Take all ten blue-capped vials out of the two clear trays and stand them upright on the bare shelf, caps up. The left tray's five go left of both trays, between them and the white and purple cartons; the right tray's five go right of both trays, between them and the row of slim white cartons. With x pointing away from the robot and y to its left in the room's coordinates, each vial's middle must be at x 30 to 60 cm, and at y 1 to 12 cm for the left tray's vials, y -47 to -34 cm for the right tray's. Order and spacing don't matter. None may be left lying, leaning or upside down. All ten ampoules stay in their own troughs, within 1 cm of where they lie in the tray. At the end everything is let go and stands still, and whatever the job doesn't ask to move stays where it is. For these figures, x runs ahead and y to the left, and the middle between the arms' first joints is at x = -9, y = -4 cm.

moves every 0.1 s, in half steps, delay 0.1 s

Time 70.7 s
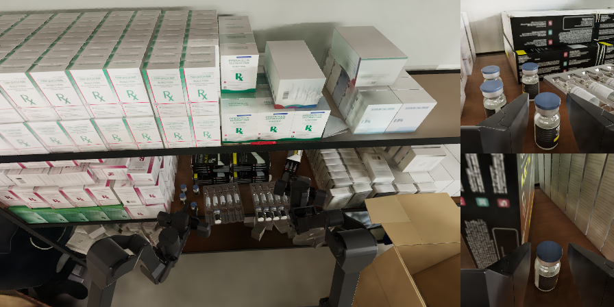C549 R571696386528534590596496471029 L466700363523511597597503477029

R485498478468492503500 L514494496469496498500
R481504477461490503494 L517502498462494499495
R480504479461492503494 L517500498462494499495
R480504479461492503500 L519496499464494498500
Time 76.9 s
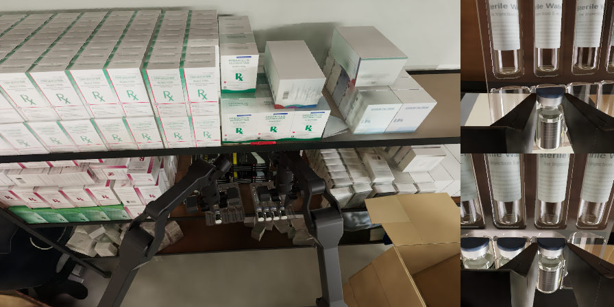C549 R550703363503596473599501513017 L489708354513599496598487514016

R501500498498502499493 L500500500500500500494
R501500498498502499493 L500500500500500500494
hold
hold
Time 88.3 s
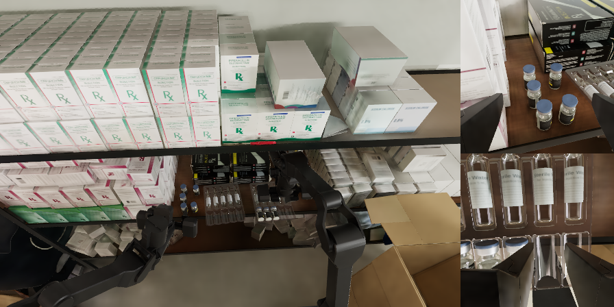C549 R549697364504600503600496507023 L455686352512537592599503486069

R490504494487498499500
R488502493486496501500
R490500497488498500500
R490502497490498501500
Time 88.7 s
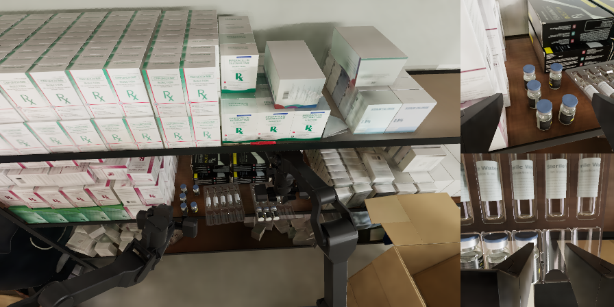C549 R547697363503600494600498509023 L455686352512537592599503486069

R491502495492498502500
R495502497491498500500
R494502499491498500500
R492504498490498501500
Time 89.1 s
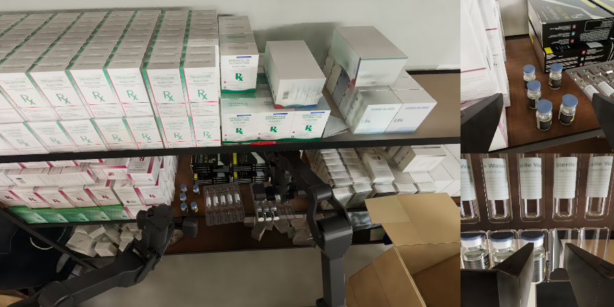C549 R545697363503599489599498510023 L455686352512537592599503486069

R493504496490498501500
R491504495488498500500
R491504495488498500500
R491504495490498501500
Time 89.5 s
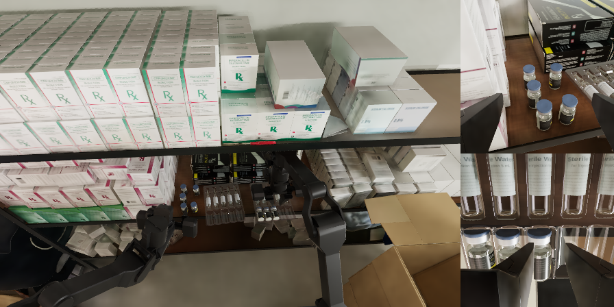C549 R544698362503598482599499511023 L455686352512537592599503486069

R491502495490498501500
R495502497493498500500
hold
hold
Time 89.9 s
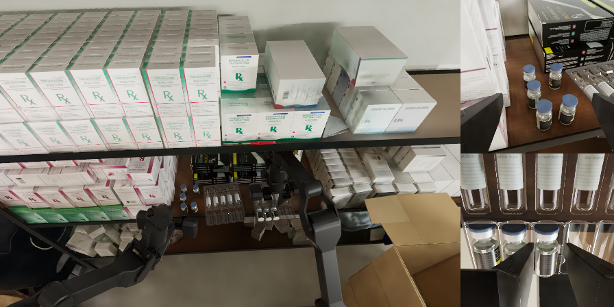C549 R543699362503597476599501513023 L455686352512537592599503486069

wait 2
R500504500
R499508502498500499500
R500508500496500500500
R500508500496500500500
R498508499496500500500
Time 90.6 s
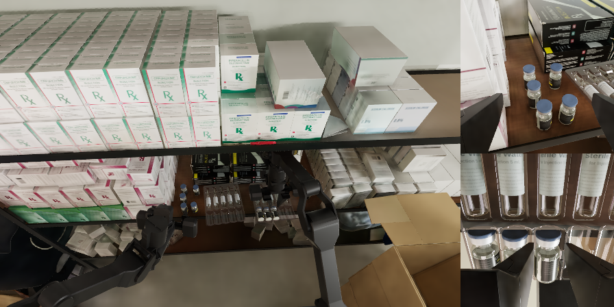C549 R543700362503597475599501513023 L455686352512537592599503485069

R500508500
R501508498496500500500
R501508498
R498506499
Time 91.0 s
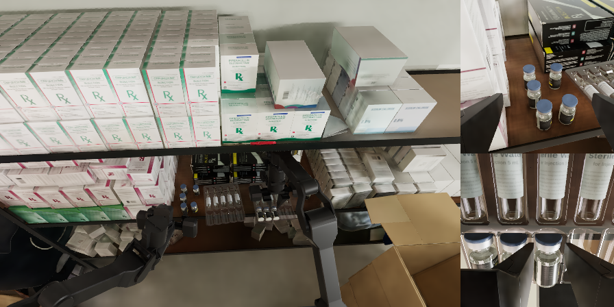C549 R543702362503596472599501513023 L455686352512537592599503485069

R500506500
R500508500
R499506497498502499486
R499502497498502499486
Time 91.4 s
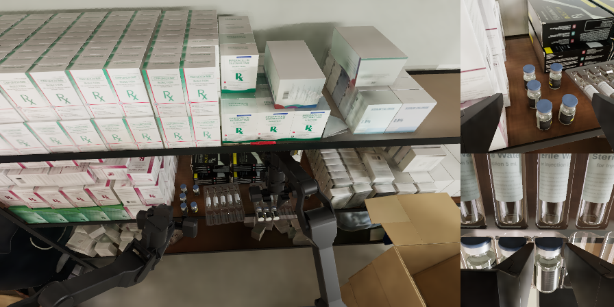C549 R543703362503596472599501513019 L455686352512537592599503485069

R500500500500500500491
R500500500500500500493
R500500500500500500493
R500500500500500500493
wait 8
R501488503504500500490
R501476503506500501490
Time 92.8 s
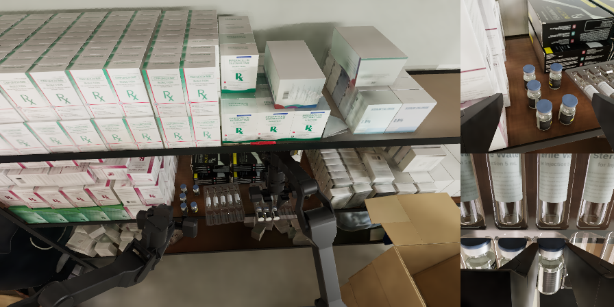C549 R543703362503596472599501512017 L455686352512537592599503485069

R498470503513500501490
R498468503520500502490
R501476503530502501490
R502484504537504500490
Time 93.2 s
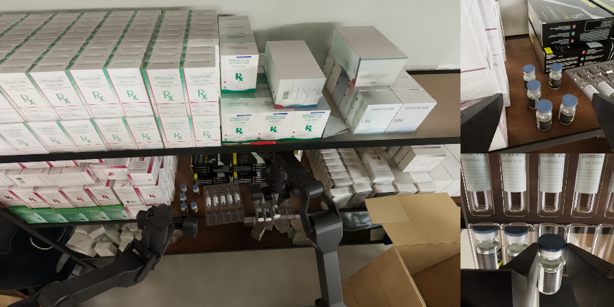C549 R542697362502599485599500513017 L455686352512537592599503485069

R509486505539506500490
R509482505541506500490
R514480503539508500490
R518480505537506500490
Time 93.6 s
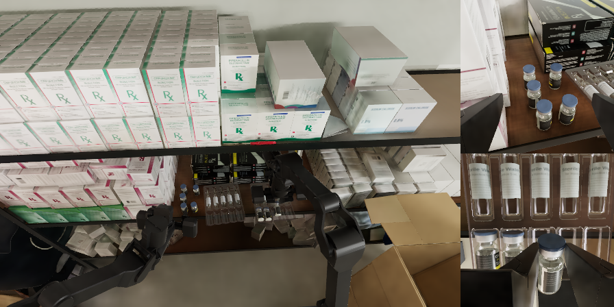C549 R544693362503599513600496508017 L455686352512537592599503485069

R522482506532506500490
R524484507531506499490
R526488508528504500490
R527492509525502500490
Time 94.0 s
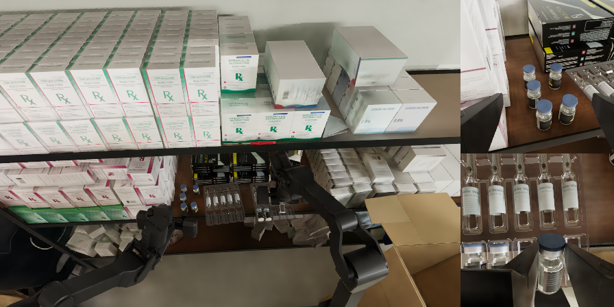C549 R549690363504594534600495503017 L455686352512537592599503485069

R527496509523504500490
R531496511526504499490
R529498510526504499490
R525500512526504499490
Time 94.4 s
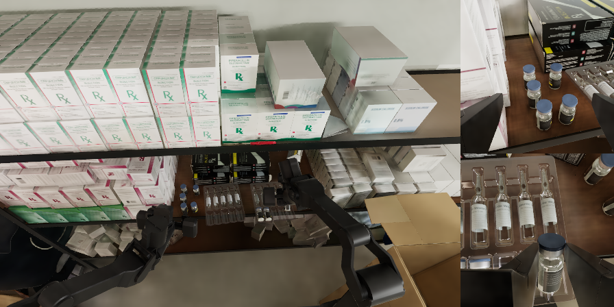C549 R555690364505587549600494500017 L455686352512537592599503485069

R525498517525504500490
R525498517525502500490
R524500518528504500490
R520504521528504500490
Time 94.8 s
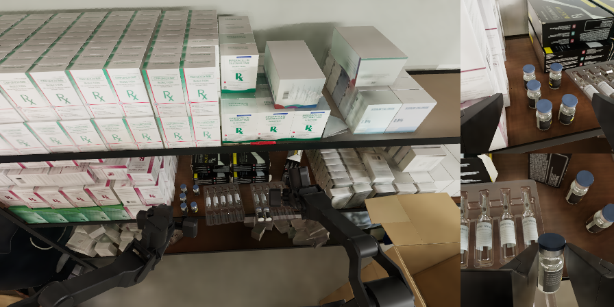C549 R559690367507578562600494497017 L455686352513537592599503485069

R519504520528504500490
R520508521526504499490
R518510522526504499490
R516510521525504500490
